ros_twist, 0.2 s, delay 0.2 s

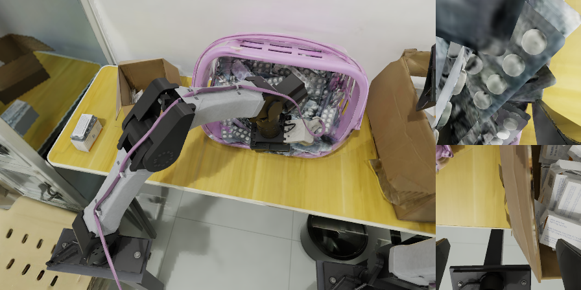R 276 -359 313, 47 -2 -88, -3 -100 0, 87. L 342 -49 35, 18 -25 -95, -98 3 -20, 49. Camera -121 17 716, 54 7 -84, 12 -99 0

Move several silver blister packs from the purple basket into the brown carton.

right_twist: {linear: {x: 0.000, y: 0.000, z: 0.000}, angular: {x: 0.00, y: 0.00, z: 0.00}}
right_gripper: {position: 0.087}
left_twist: {linear: {x: 0.000, y: 0.000, z: 0.000}, angular: {x: 0.00, y: -0.02, z: 0.01}}
left_gripper: {position: 0.000}
